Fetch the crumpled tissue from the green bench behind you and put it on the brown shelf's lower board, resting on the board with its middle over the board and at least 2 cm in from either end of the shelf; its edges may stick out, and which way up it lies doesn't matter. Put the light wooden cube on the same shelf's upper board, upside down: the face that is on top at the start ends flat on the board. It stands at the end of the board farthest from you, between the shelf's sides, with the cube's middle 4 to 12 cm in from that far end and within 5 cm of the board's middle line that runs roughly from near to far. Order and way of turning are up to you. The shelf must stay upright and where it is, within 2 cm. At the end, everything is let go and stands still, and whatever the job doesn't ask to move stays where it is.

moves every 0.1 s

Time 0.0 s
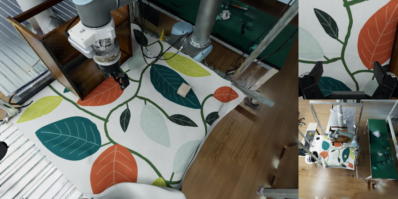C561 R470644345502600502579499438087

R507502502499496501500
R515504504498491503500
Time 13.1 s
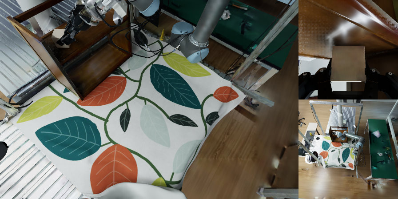C561 R416617380423564498498500600050

R500500501500500501525
R500500501500500501525
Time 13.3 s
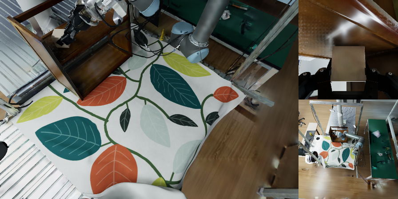C561 R416618380423564498498500600054

R500501501500500500525
R500499500500500500516
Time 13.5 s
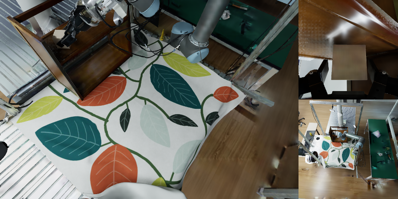C561 R416618380423564498498500600073

R508489500
R516480500
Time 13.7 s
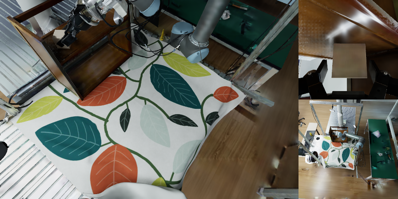C561 R418616380423564498498500600074

R535465502500500499500
R547458503500501497500
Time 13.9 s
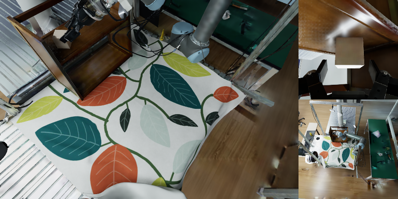C561 R424610380423564498498500600074

R564465507500501493513
R571480510500502490513
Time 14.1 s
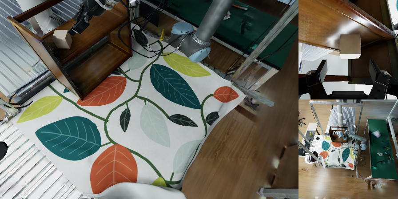C561 R432604381425566499498500600075

R563497511500502490512
R549503509500502491500
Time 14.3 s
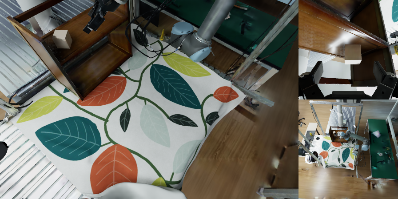C561 R447603383431573500500500600087

R524505505500501495500
R510502501
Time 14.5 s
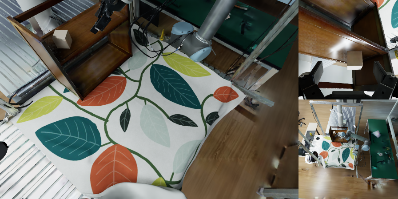C561 R451604385434575501501500600087

hold
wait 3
R512502504500502499500
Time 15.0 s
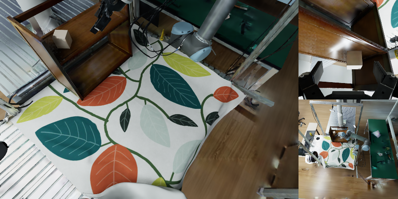C561 R451604384434575501501500600087

R523504508500504498500
R544508516500508496500
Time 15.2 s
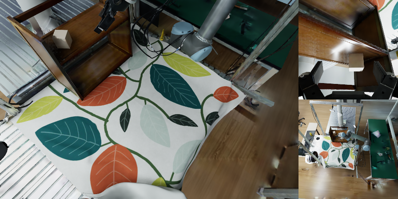C561 R456605386435576503504500600087

R555511520500511494500
R568513524499513493500
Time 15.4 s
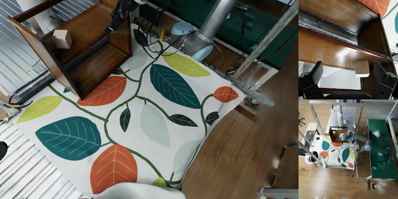C561 R467608390438578507511500599087

R570513526499514493500
R572512527498513494500
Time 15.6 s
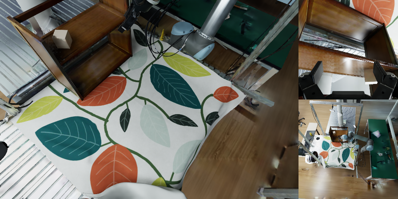C561 R480610394443581512520500598087

R571513528499513494500
R571513529498512495500
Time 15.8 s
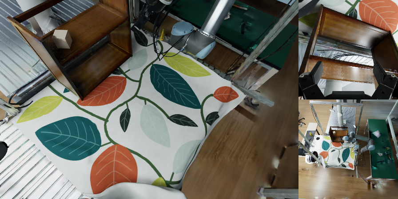C561 R493612399447583515527500596087

R570513530499512495500
R570513531498512496500
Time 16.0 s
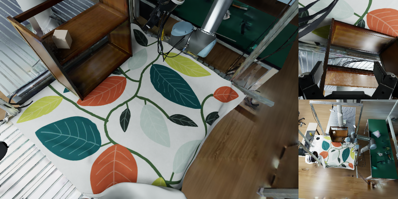C561 R505615404451585518535500594087

R570514531498511495500
R570514533498510496500
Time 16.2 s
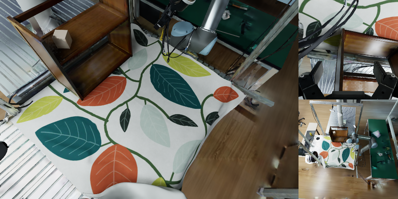C561 R518618410454587521541500591087

R569514534498510496500
R567514536498509497500
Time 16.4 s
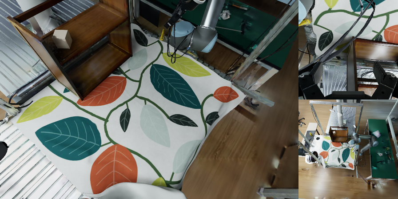C561 R531620416458588523547500588087

R567514536498508497500
R566514539498507498500
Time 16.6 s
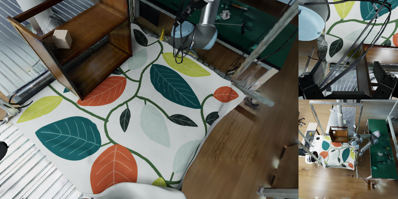C561 R543623423460589523551500586087

R565515540499507498500
R563515543499505498500
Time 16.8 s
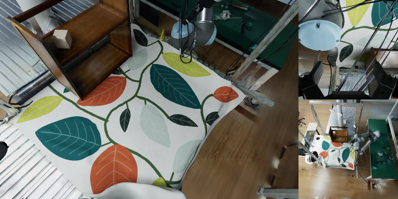C561 R555625430462589524555500584087

R562516544500504499500
R560516547
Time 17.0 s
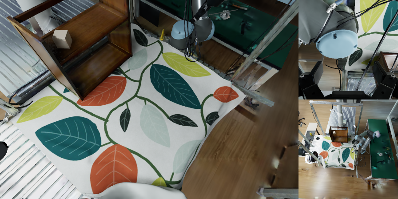C561 R566628438464590525556500583087

R559517548500502500500
R557516550
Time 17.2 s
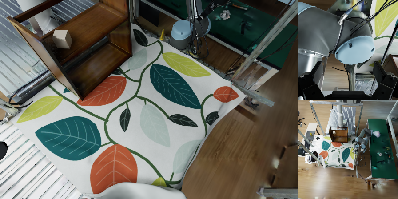C561 R577631446464590525557500582087

R556517551
R554517553501499501500
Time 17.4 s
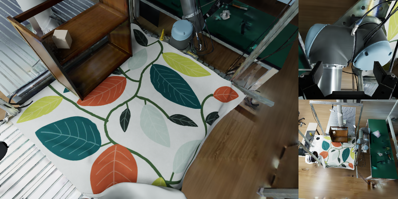C561 R587634455464590525557500582087

R554517553
R553517554501498501500
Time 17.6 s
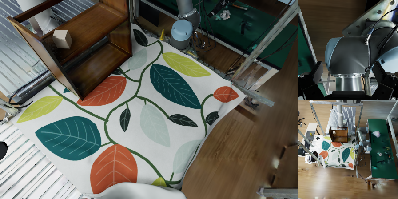C561 R597637465463590525556500583087

R552517554
R551517556500497501500
